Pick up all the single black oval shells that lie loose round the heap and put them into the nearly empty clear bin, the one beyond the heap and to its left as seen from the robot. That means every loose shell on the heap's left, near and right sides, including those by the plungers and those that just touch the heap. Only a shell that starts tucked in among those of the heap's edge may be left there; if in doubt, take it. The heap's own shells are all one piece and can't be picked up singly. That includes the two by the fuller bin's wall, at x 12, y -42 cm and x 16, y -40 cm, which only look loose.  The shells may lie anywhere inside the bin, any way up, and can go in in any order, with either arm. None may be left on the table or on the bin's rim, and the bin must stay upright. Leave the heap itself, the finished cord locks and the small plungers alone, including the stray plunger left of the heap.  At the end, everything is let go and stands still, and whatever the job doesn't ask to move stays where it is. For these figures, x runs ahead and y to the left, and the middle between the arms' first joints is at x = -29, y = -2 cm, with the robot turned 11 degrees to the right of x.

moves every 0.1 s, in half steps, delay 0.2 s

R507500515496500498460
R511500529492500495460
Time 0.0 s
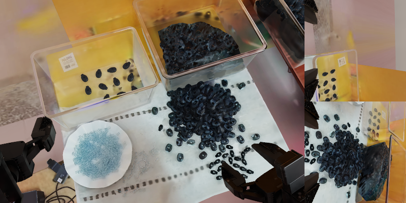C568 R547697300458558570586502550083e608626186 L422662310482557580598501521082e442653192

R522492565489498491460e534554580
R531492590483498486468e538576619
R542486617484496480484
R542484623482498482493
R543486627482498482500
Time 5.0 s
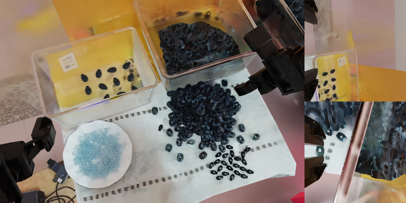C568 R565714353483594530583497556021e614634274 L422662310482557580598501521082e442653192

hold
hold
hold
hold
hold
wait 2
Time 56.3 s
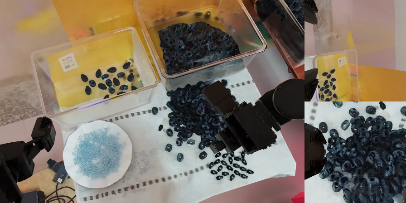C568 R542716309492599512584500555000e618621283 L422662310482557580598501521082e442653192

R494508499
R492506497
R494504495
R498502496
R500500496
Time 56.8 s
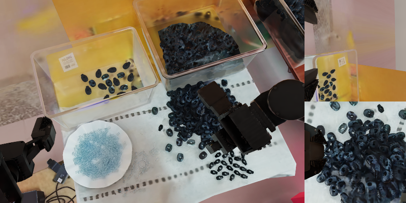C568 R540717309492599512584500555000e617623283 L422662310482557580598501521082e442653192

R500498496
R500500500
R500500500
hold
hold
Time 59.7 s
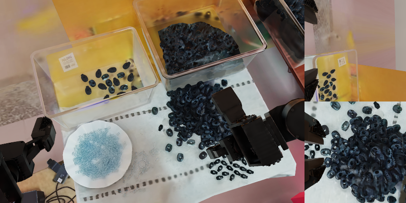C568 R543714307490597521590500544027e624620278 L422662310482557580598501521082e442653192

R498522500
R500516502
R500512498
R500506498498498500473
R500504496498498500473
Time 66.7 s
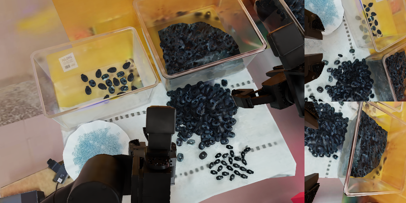C568 R560674335475582552587495549083e640582270 L499684298498586551600506493028e428636229

R580522466 L568606487480512502500
R555518475498498500500e498456480 L549610495482512500500
R523508490e496476496 L520586502488508503500e525494527
R511506495 L506558505492504503500e514490524
L497526508
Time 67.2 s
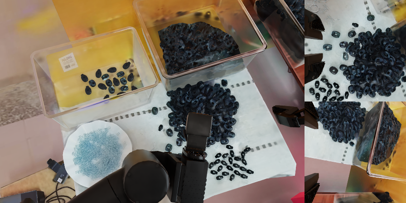C568 R578678328473581551585495553083e644567257 L514708296503593537598504482027e441641236

L498508504
hold
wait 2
L499512508
L499524514
L497526512
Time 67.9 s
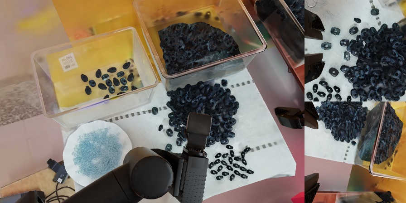C568 R578679328473582551585495553083e644566257 L515713297502594534598504481027e443639238

L499520508
L500514504
L500508504
L500504502500502500473
L500502500500502500473
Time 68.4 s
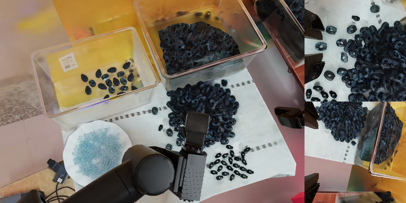C568 R578679328473582551585495553083e644566257 L514718300502594534598505481027e444639239

L498500500500500500481
L498500500500500500485
L498500500500500500485
L498500500500500500485
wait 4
L500482498
L500462498
L479432512500502500490
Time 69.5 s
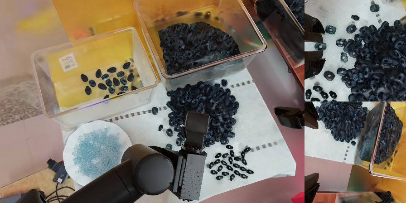C568 R578679328473582551585495553083e644566257 L514718299502594534598505480016e443639240

L455412524500506502490
L425410545502506502490
L412416553502506500490
L400424558502506502490
L399428560502506502490
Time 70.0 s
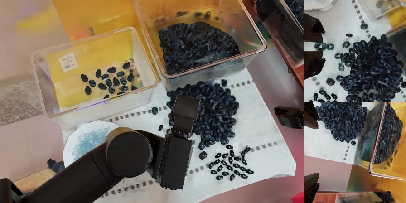C568 R578679328473582551585495553083e644566257 L504701304503595532597505475016e435631243

L395434562502504502490
L393438561502504502490
L391442561502506502490
L389446563502506504490
L385456567502504504490
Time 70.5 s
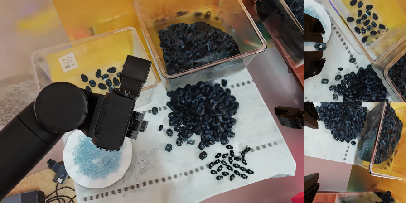C568 R578679328473582551585495553083e644566257 L478685317505595532595506468016e422616246

L385464567502504502490
L383480566500504504490
L383494566500504504490e492434515
L407538561502506504490e504458519
L420576558501506508490
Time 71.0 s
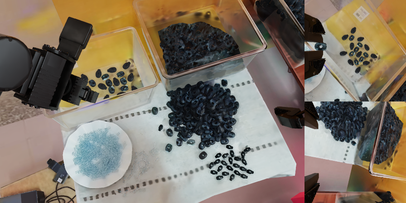C568 R578679328473582551585495553083e644566257 L450677333506595531592506463016e419603250

L462614536497506506490
L489624529499508506490
L506628517498508504490
L509624513496506502490
L509592511
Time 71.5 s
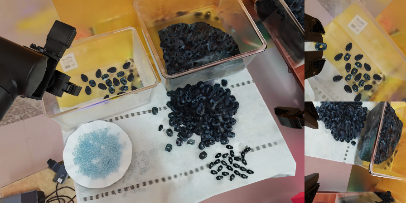C568 R578679328473582551585495553083e644566257 L437699346505595532590510457016e426603256

L506564505
L502528504500498502514
L502510498500500502512
L502502500500500500510
hold
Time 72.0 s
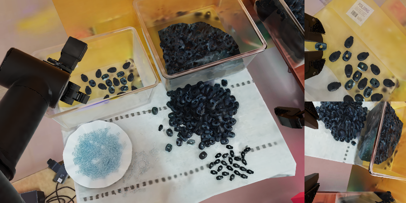C568 R578679328473582551585495553083e644566257 L439716348504595530589510456020e440611260

hold
L504500500
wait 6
L498482498
L497464494
L491422491
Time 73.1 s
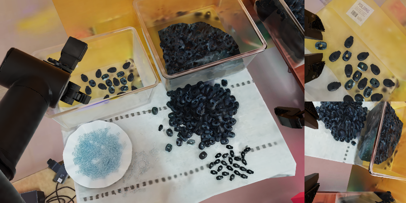C568 R578679328473582551585495553083e644566257 L439716348505595530589510455026e439610260

L489394487
L491372485
L496368479
L523378468
L546390459502498496500e461484472
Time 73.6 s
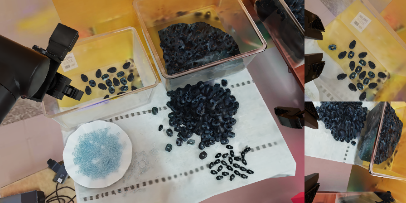C568 R578679328473582551585495553083e644566257 L438694342504596529589510456026e424602255

L584436446503498492500e478520476
L603474440503498492500
L616514429497500492500
L615528437499500494500
L617542442499500494500
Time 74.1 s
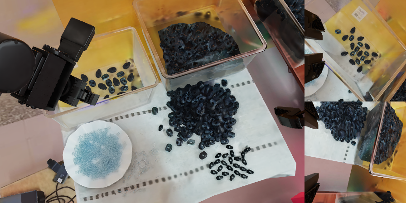C568 R578679328473582551585495553083e644566257 L454677329505595531590509458026e418602249

L615550441497498492500e517542494
L608562443497498494500e523546492
L602570444498500496500
L604576444499500494500
L600576448498498496500
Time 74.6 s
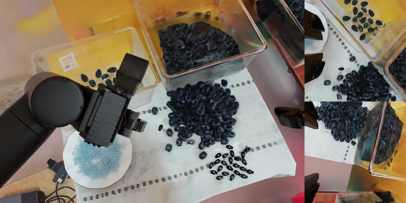C568 R578679328473582551585495553083e644566257 L482688316509595531591504460026e423615247

L591580455496498496500
L583582458
L545570476498498498500
L521556488
L500528502
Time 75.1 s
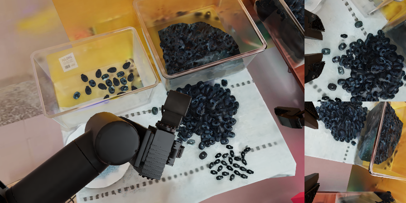C568 R578679328473582551585495553083e644566257 L504707305512594531592501461026e433629244

L502510498
hold
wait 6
L501514506
L503528510500498498500
L501528506
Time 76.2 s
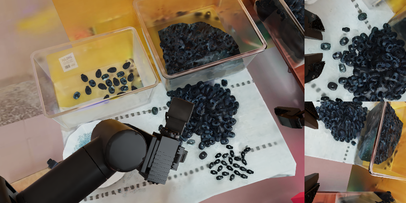C568 R578679328473582551585495553083e644566257 L506713305513594530592500462026e436632243

L500522504
L502514504
L500510502
L500504500500500502474
L500502500500500502474
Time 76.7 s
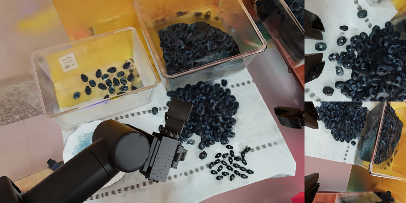C568 R578679328473582551585495553083e644566257 L506718307513594531593499462026e438632244

L502500500500500500482
L498500500500500500485
L498500500500500500485
L498500500500500500485
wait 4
L498482498
L498462498
L481428510500490500490
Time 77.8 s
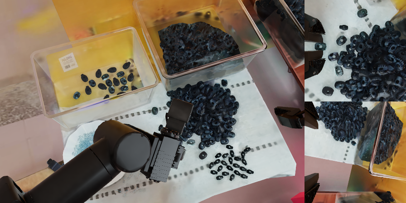C568 R578679328473582551585495553083e644566257 L506718306512594530593500462016e438632244

L462406520498482500490
L438404536498480500490
L421408546500478500490
L408414553500478500490
L408418553500478500490
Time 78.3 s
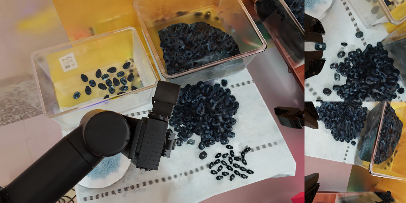C568 R578679328473582551585495553083e644566257 L497700310508595529597500474016e431627244

L402426554500478502490
L398432554498478500490
L391442559498476500490
L389450561500476502490
L389472561500478502490
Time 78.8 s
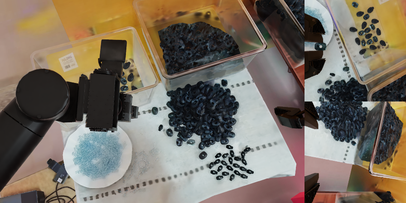C568 R578679328473582551585495553083e644566257 L472682322502596528600499494016e423616246

L389488561498478500490
L406536553498478502490
L429574547498478502490
L459608526496478502490
L476620516496478502490
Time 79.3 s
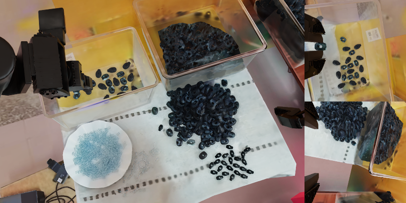C568 R578679328473582551585495553083e644566257 L444685338496596526599500516016e424609251

L493624507496482500490
L495618506496484502490
L498586502496492502490
L500558500
L498524504500500502514
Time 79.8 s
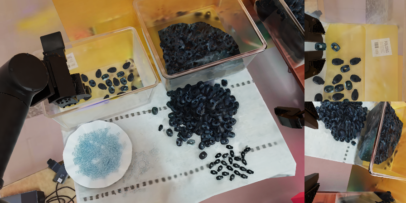C568 R578679328473582551585495553083e644566257 L441711341492597523595501530016e435614256

L500504502500500502512
L500498502502500500510
hold
hold
L504498502
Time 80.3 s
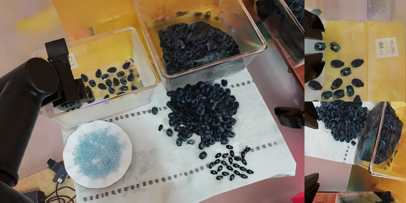C568 R578679328473582551585495553083e644566257 L440717341491597523595502530026e440615258

L504498502
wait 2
L504498502
L504498502
hold
L502480500
L504460498
L505426494502502498500
L507398491504506498500
L511380489506510499500
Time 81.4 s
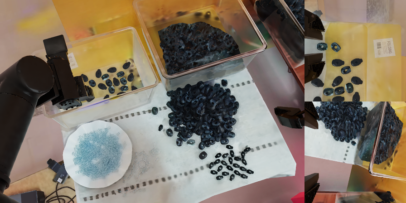C568 R578679328473582551585495553083e644566257 L441711340491597523595502530026e435614256

L518374486508514499500
L539384474508514497500
L556398460508512499500
L585446438508512499500e476534455
L602484428508514497500e487544454
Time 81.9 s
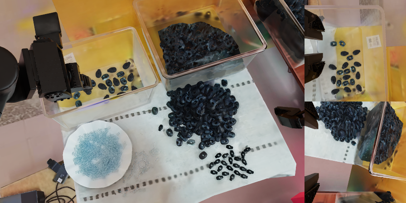C568 R578679328473582551585495553083e644566257 L446681335493596529598501521026e421613247

L614522431504514496500
L612538447504514498500
L611564475506514499500
L607578499506514499500
L597590518504514498500e555524528
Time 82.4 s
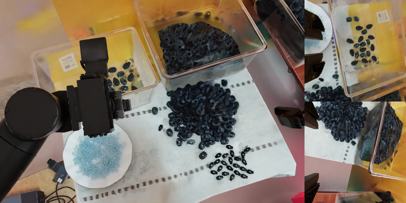C568 R578679328473582551585495553083e644566257 L472681322498593536599498511026e421622240

L585596533504512500500e563516535
L564594541506510503500
L558594538506512501500
L530576525502508502500
L509556513
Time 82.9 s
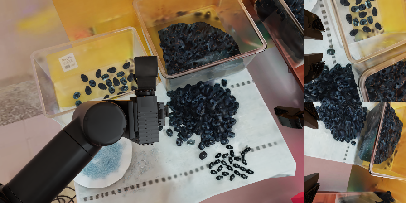C568 R578679328473582551585495553083e644566257 L494703329504591542600496499026e436629246

L499528508
L500510502
hold
hold
hold
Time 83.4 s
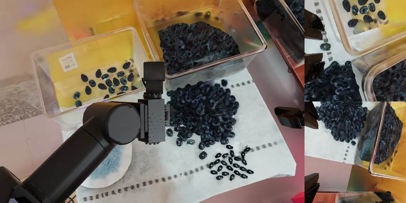C568 R578679328473582551585495553083e644566257 L497713332504591542600497497026e442630249

L501514506
L501528512
L499526510
L499520508
L501512508
L500508504
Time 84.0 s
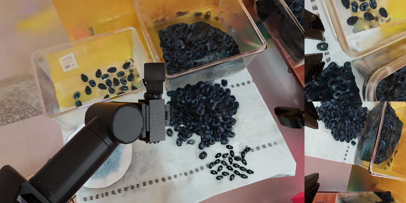C568 R578679328473582551585495553083e644566257 L497717334504591542600497497026e444630250

L498504502502500500474
L498502502502500500473
L500502498500500500482
L500502498500500500485
L500502498500500500485
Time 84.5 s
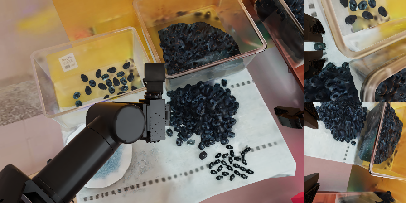C568 R578679328473582551585495553083e644566257 L497718335504590543600497497016e446630250

L500502496498500500485
L498502496
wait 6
L499482492
L497464486
L489428475504498500490
L474402459
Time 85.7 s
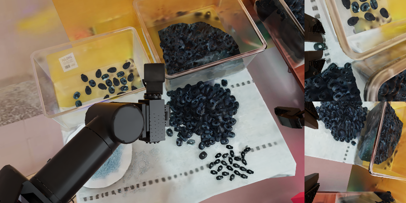C568 R578679328473582551585495553083e644566257 L497715333503591541600498497016e441630248

L457398445504498498490
L444400440506498501490
L430408441506498501490
L423408446506498501490
L404420480504496502490
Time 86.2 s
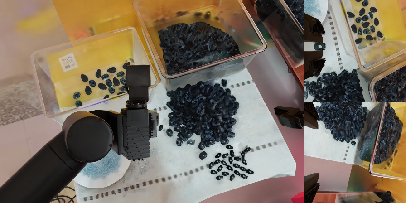C568 R578679328473582551585495553083e644566257 L486694320501590544600499499016e426628239

L393430509504498502490
L386446551508496503490
L390462575508496503490
L394488590506494503490
L398502596504494504490
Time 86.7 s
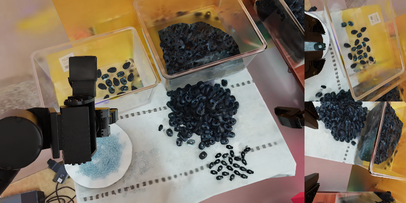C568 R578679328473582551585495553083e644566257 L461678320499589546600501501016e412618231

L420538592504496504490e530498545
L438564590504496502490e541510546
L466596573502496502490
L479610564
L494616554
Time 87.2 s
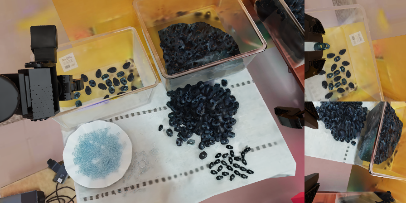C568 R578679328473582551585495553083e644566257 L439688343495587549600503505016e417615241

L495612550
L498580536
L500552524
L496520516502500502514
L501502508502500502513
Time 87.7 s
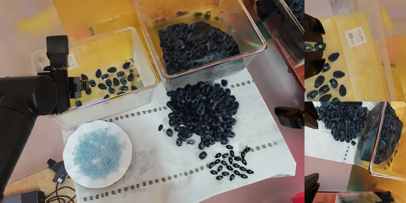C568 R578679328473582551585495553083e644566257 L437713355494587549600503506016e433619252

L501496506502500500511
L503496506502500500505
L503496506
L503496506
L504498504
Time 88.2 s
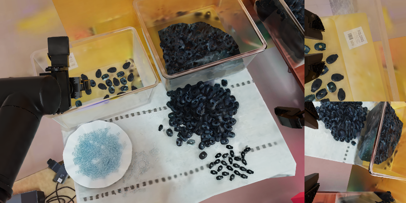C568 R578679328473582551585495553083e644566257 L437715356493587549600504506027e436619254

L504498504
L504496504
L504496504
L504496504
L502498504
L504498504
L502498504
L502498504
L504498504
L504496504
L504496504
L504498504
L502498504
L502498504
L502498504
L504496504
L504496504
L504496504
L502498504
L502498504
L502498502
L502498502
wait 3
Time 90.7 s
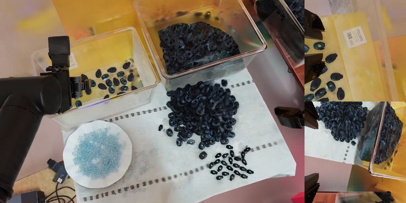C568 R578679328473582551585495553083e644566257 L437715356493587549600504506027e435619253

L501482494
L501464488
L503432474
L506408462
L509392455
L513386451
L532394443500514500500
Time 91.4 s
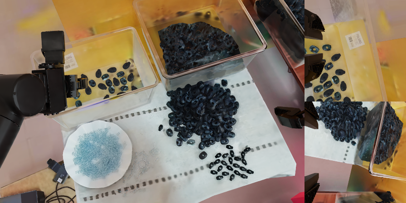C568 R578679328473582551585495553083e644566257 L437700350492587549600505506027e424617246

L549404439500526500500
L573434435498538502500e480496480
L589456435495546506500e493500491
L607488435495548506500
L613502441495548506500
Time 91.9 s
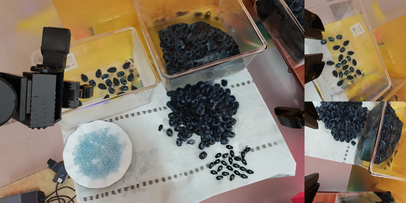C568 R578679328473582551585495553083e644566257 L449678334502588548599506485027e414614238

L614522443493548505500
L616528450493548505500
L613540455495548506500
L613546459495548506500e534488542
L608556465493548505500e539482548
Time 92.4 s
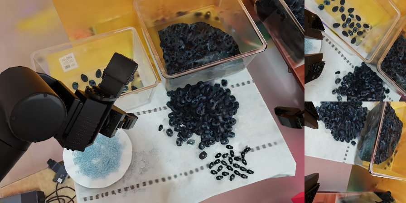C568 R578679328473582551585495553083e644566257 L478681320517590540583508445027e418615243

L605560473495550508500
L601568476495548508500
L601572476495548508500
L586576481495544508500
L578578484495542508500
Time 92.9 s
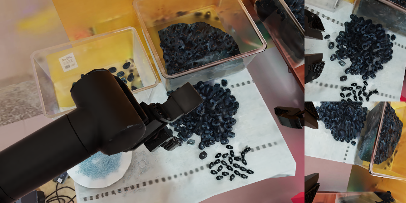C568 R578679328473582551585495553083e644566257 L507696312528593525551507414027e431613254

L541566492497530506500
L512552497500518504500
L494530503500506504500
L498510500
hold
